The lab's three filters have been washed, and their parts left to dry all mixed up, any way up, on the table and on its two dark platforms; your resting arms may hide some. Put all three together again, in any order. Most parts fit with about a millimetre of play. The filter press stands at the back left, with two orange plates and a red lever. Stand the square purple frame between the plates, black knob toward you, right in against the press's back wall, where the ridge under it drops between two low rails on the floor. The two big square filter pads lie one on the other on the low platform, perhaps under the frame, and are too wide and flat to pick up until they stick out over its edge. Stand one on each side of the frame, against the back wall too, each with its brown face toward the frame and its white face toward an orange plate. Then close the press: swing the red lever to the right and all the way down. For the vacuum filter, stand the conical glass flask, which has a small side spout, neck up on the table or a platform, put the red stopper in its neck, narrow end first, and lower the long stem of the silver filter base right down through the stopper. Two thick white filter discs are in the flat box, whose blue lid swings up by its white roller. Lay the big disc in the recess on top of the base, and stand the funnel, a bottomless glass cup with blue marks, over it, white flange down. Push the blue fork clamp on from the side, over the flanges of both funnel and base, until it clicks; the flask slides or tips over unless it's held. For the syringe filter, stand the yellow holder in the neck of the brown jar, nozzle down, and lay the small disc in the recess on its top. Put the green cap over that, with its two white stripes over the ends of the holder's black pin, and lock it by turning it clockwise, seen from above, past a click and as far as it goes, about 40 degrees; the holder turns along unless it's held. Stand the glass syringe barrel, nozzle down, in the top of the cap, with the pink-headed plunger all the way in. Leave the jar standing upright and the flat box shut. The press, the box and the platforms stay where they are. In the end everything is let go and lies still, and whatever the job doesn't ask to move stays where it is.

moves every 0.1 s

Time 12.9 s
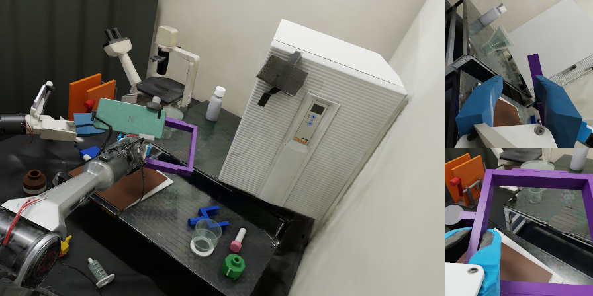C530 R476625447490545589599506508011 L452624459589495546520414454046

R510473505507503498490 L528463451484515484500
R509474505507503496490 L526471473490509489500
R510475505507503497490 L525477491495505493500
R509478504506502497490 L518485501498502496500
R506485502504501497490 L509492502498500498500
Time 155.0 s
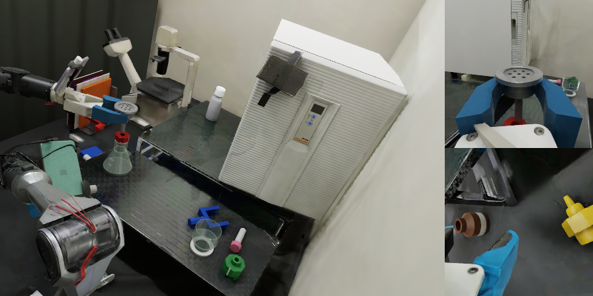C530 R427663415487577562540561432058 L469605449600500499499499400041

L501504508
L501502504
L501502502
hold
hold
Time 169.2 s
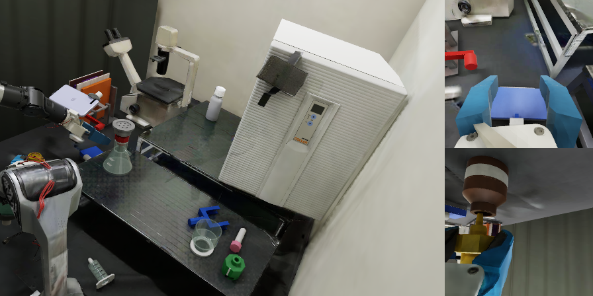C530 R408666446479550584403501476044 L441660495549559564581496442060

R499496501
R499497501
R499497501
R499497501
R499497501
R499498501
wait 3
R499500500
R498500501499500501490
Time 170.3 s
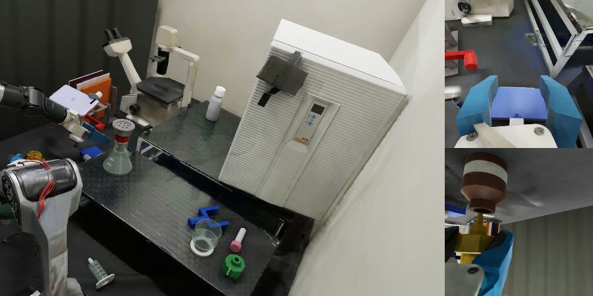C530 R407665446479549584403500476044 L441660495549559564581496442060

hold
hold
R499504498
R499505498
R499506498
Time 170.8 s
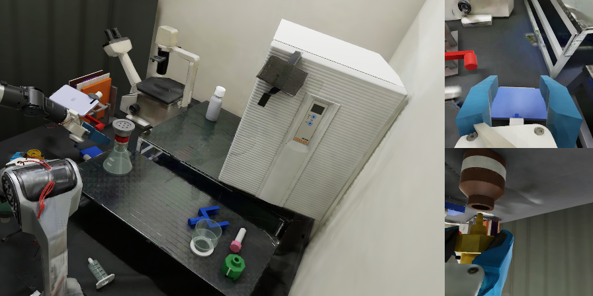C530 R407664447479549585403500476044 L441660495549559564581496442060

R499508498
R499510499
R499512499
R500515498
R501516498
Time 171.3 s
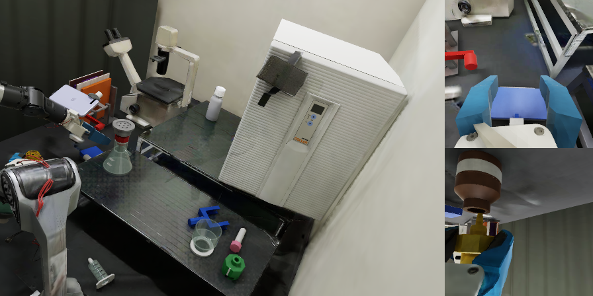C530 R406666447478549584403498476044 L441660495549559564581496442060

R503515498
R503514499
R504513499
R505512500
R505512500
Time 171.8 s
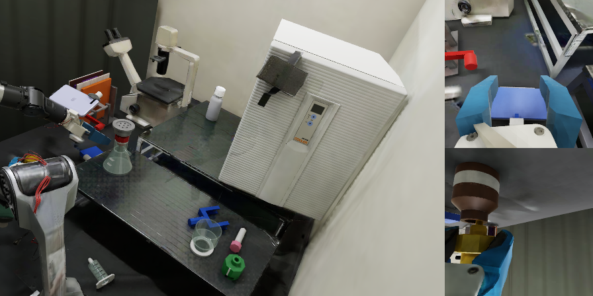C530 R405670447477550584403497475044 L441660495549559564581496442060

R505513500
R505513500
R505513500
R505515499
R505516498
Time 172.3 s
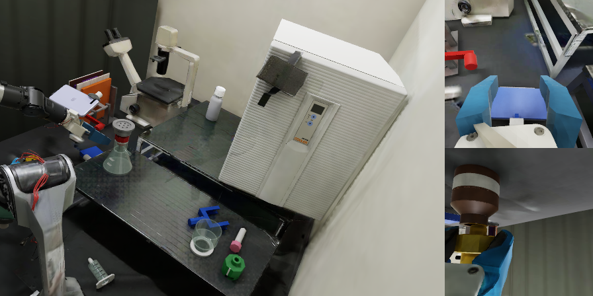C530 R405671447477548585403497475044 L441660495549559564581496442060

R505515498
R504515497498500497490
R505515496498500497490
R505515496498500497490
R505515496498500497490
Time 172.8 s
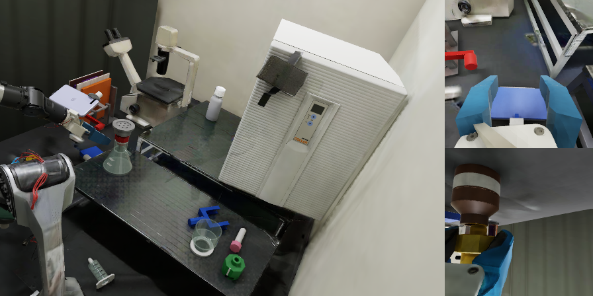C530 R405671448477547585403498475044 L441660495549559564581496442060

R504515496498500498490
R504514496497500498490
R504513496497500499490
R500500500500500500490
R500500500
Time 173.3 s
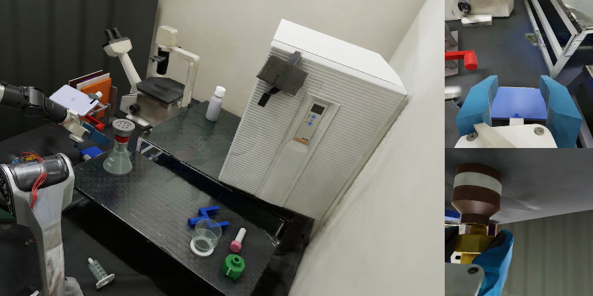C530 R405671448477546586403500475044 L441660495549559564581496442060

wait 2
R501499499
R502498498498500500490
R503498496497500500490
R504498494496500500490
R503498495497500500490
